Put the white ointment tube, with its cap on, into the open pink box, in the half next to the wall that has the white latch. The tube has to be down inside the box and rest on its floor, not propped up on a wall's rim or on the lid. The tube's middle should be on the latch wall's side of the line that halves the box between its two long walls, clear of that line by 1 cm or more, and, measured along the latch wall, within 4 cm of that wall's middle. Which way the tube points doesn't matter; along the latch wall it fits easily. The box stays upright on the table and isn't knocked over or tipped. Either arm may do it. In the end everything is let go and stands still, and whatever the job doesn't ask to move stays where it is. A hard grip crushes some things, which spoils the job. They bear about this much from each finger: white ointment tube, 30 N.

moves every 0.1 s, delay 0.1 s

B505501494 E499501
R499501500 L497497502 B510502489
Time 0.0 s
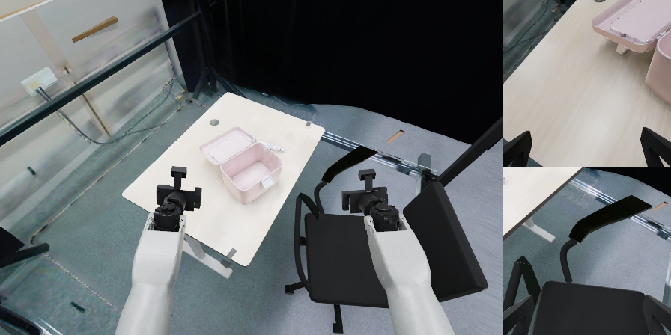C554 R589683361508562578599486501089e581651210 L440678361492558581599516499089e449651209 E500553

R499502500 L497497502 B514503484
R499501500 L498497502 B518504482
L499498501 B519505481
B519506482
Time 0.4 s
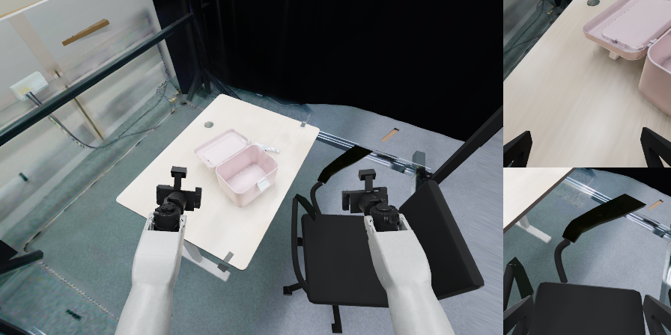C553 R589684362509562578599486500089e580652211 L440679363492559581599516498089e448652211 E500553

B519506482
B519506482
B519506482
B519506482
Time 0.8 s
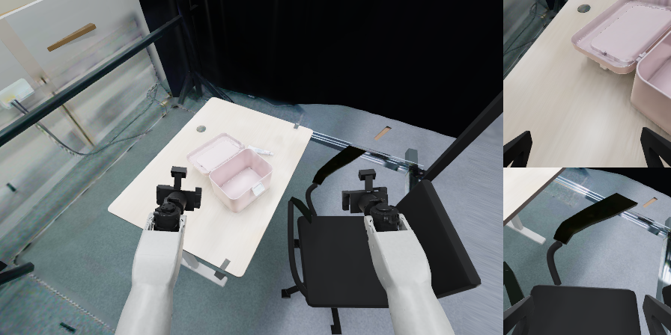C553 R590685361509562578599486500089e579652210 L441679363493559581599516497089e447652211 E500553

B519506482
B519506482
B519506482
B519506482
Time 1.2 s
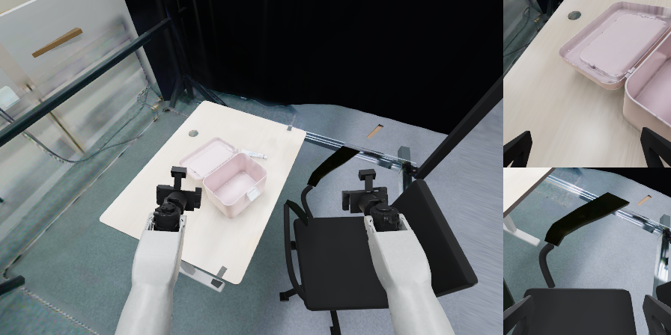C553 R590686362509562578599486500089e580654211 L441681364493559581599516497089e448654211 E500553

B519506482
B519506482
B519506481
B519506481
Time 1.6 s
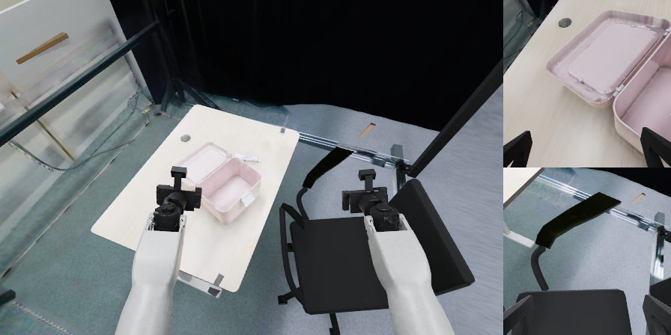C553 R590683361509562578599486500089e579650210 L440677363493559581599516497089e447650210 E500553

B519506482
B519506482
B519506482
B519505482
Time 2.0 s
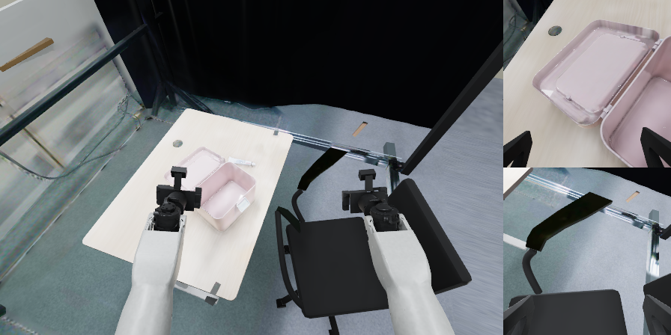C554 R590686360508562578599486501089e582653209 L441680360492559581599516499089e450653208 E500553

B519506482
B519506482
B519506482
B519506481
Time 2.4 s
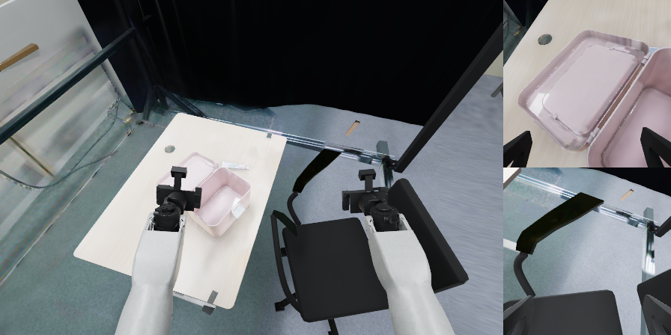C553 R593683362508562578599486501089e584651211 L443678362492559581599516498089e452650210 E500553

B519506482
B519506482
B519506482
B519506482
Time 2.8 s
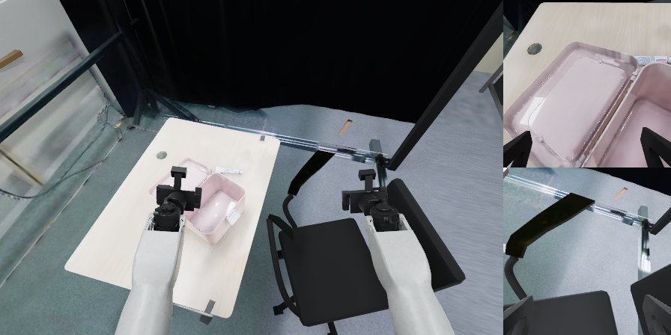C553 R591686362509562578599486500089e581654211 L442681363492559581599516498089e449654211 E500553

B519506481
B519506482
B519505482
B519505482
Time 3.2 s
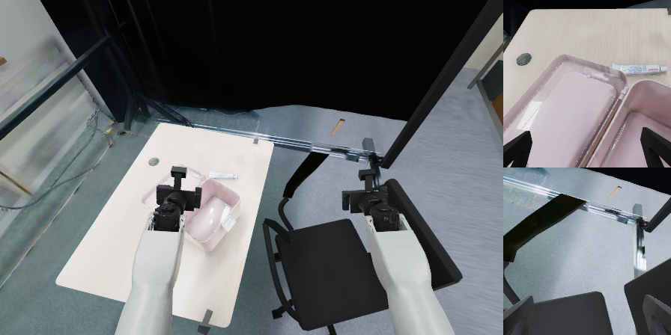C553 R591681364509562578599486500089e581648213 L442675366493559581599516498089e449648213 E500553

B519505482
B519505482
B519505482
B519504482
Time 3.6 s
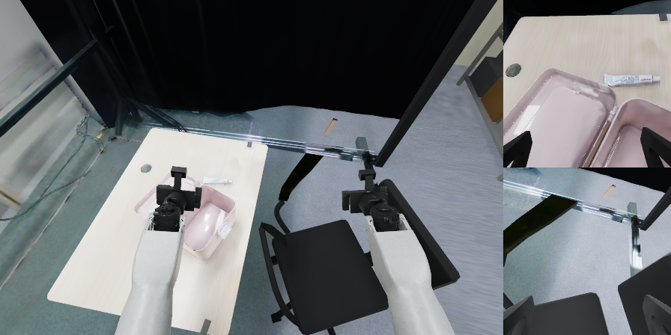C555 R594689358509562578599486500089e584656207 L445683360493559581599516497089e452656208 E500553

B520504482
B520503482
B520503482
B520504481
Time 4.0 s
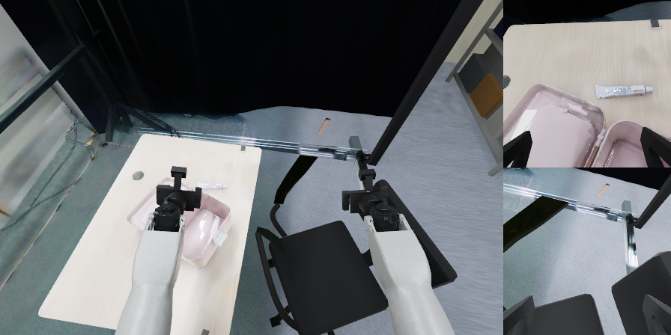C553 R588681363509562578599486500089e577649212 L439676365493559581599516497089e446649213 E500553

B520504482
B519504481
B519504482
B519503482
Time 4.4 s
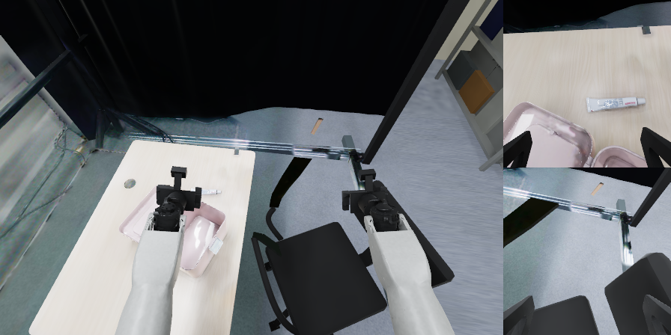C554 R589685362509562578599486499089e578652211 L440679365493559581599516497089e446652212 E500553

B520503482
B520503482
B520504482
B520504482
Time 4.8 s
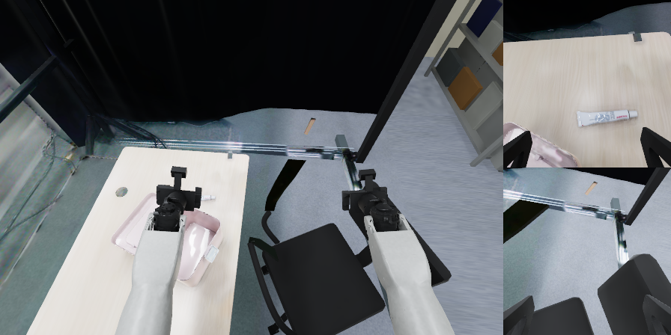C553 R589683365509562578599486500089e579651213 L440678366493559581599516498089e447651214 E500553

B520504482
B515503487
B510501493
B506500497
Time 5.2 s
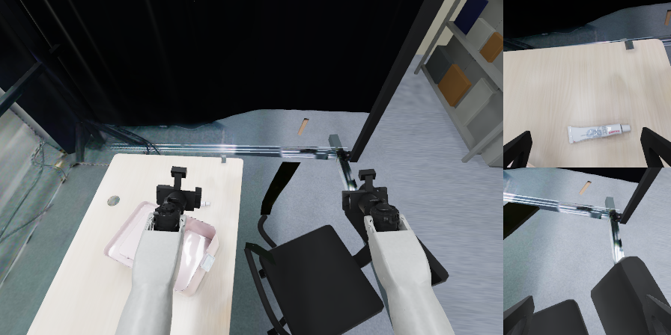C553 R589684363509562578599486500089e580651211 L440678364492559581599516498089e448651211 E500553

hold
hold
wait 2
L498499504498503500500
L498499508497507499500
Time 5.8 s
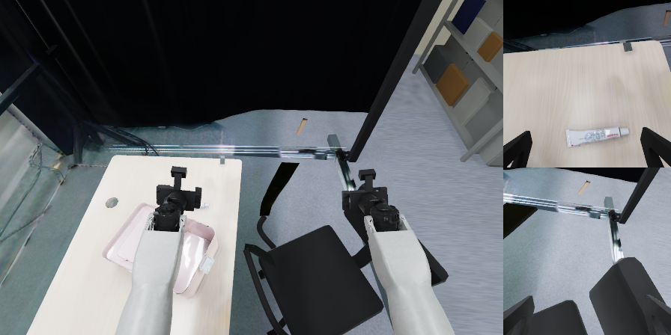C553 R589684362508562578599486501089e580651211 L440678363493559581599516498089e446651211 E500553

L494502513495512500491
L491502516493515500491
L488506514492516501491
L489507512493516502500
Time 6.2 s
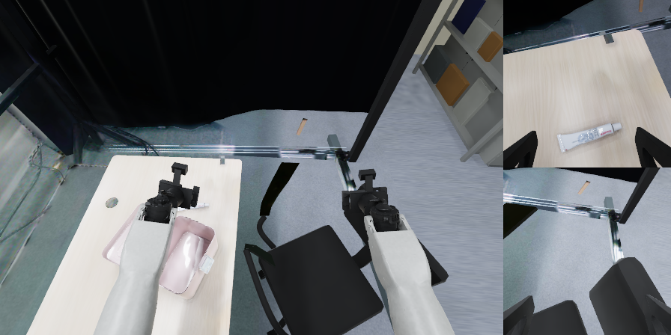C553 R589684362508562578599486501089e580651211 L440681367509566575597512478079e435649217 E500553

L491509508493517502493
L493510506492517502495
L491509506493516504493
L491507507494516504500
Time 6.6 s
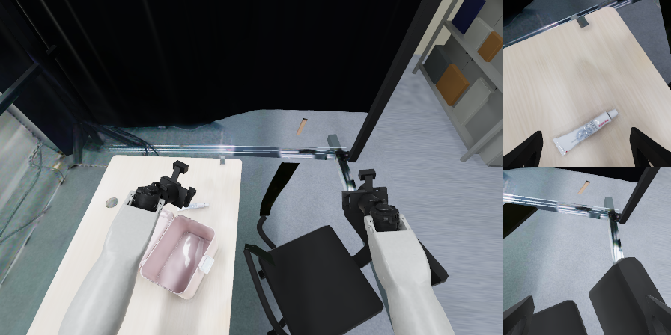C553 R589684362508562578599486501089e580651211 L440687368525574562588509454070e419642226 E500553

L492508506493516504493
L491508506493516504495
L491506507494516505493
L491506507495516505500
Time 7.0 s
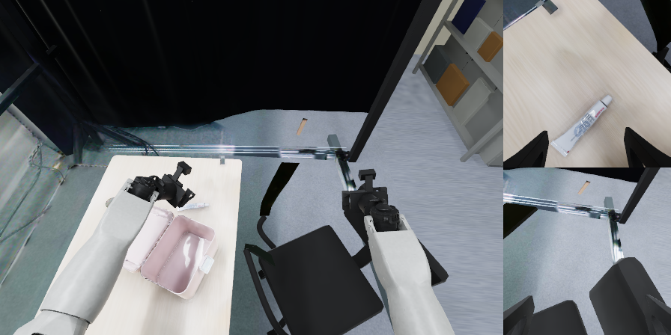C553 R589684362508562578599486501089e580651211 L440692368536581546574506433061e408635236 E500553

L492506507495516506493
L493507506495516506495
L494506506495516506500
L494506507495516506500
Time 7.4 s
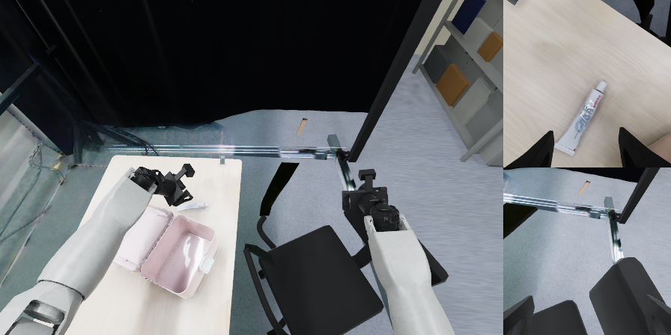C553 R589684362508562578599486501089e580651211 L439697368540587529555503416053e404628246 E500553

L494507507496516506500
L496507507497516506500
L497509505497516507500
L499510505497515507500
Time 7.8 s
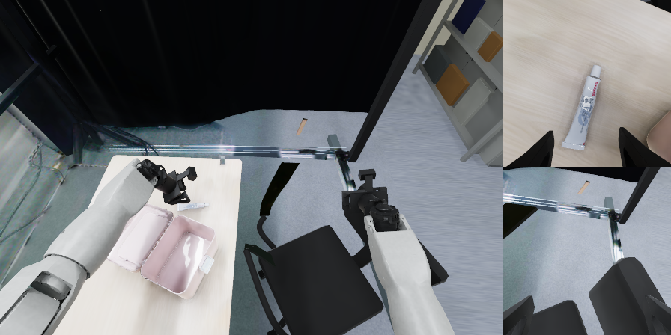C553 R589684362508562578599486501089e580651211 L437702368537592514533501406053e404624256 E500553

L502505505498509503500
L503504505499506502500
L500506502499506502500
L499508500499505503500
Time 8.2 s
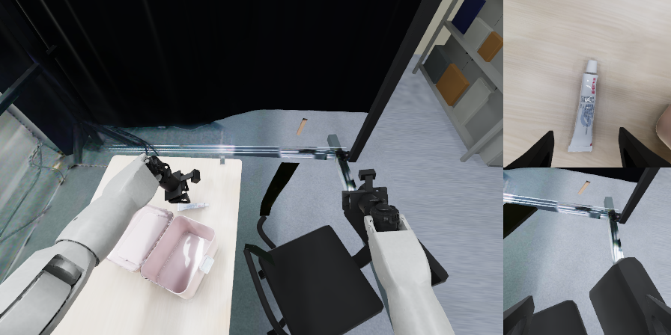C553 R589684362508562578599486501089e580651211 L437705369533594507519500402053e407622262 E500553

L501506501499505502500
L502506501499505502500
L502506502499505502500
L502504502500504501500
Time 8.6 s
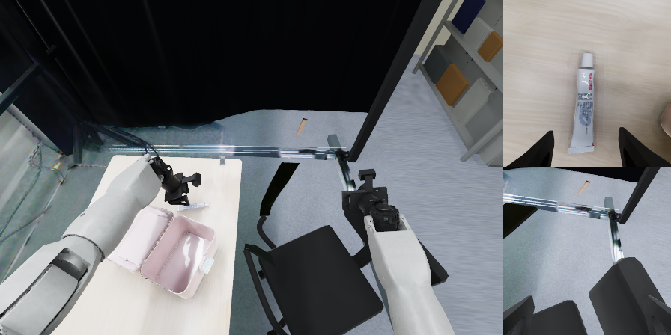C553 R589684362508562578599486501089e580651211 L436708369530595503513499401053e409621265 E500553

L501501502
hold
hold
hold
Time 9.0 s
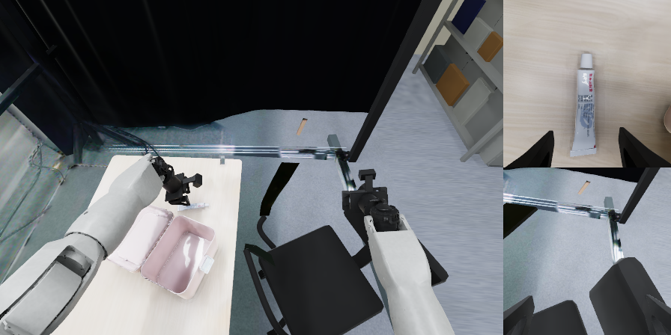C553 R589684362508562578599486501089e580651211 L437709369530595502510499401053e411621266 E500553

hold
L504510501500501500500
L508520501500503501500
L509516500
L510513500
L504513503
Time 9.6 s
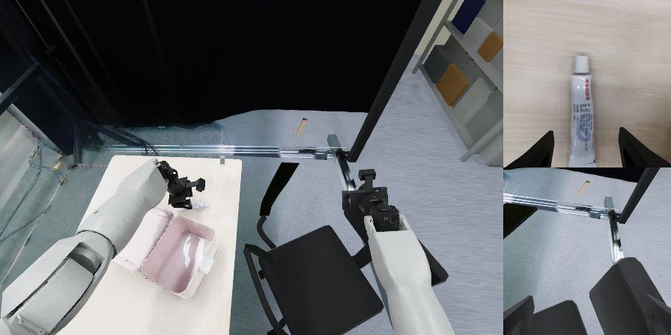C553 R589684362508562578599486501089e580651211 L439715369529596501507498400053e414622268 E500553

L500515502
L501513500
L502510500
L504507501500500499495
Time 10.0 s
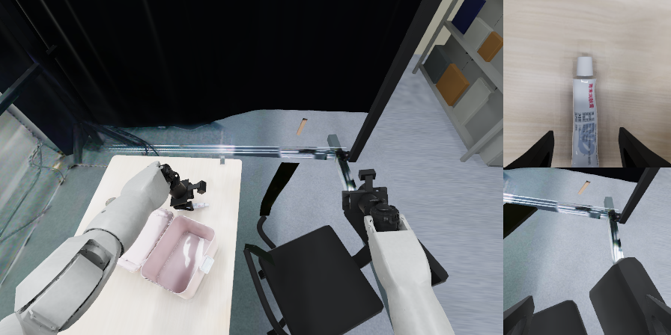C553 R589684362508562578599486501089e580651211 L438720369529596501508499400053e418623270 E500553

L503506501500500499495
L501507501
L500505501
L501505501500500500495
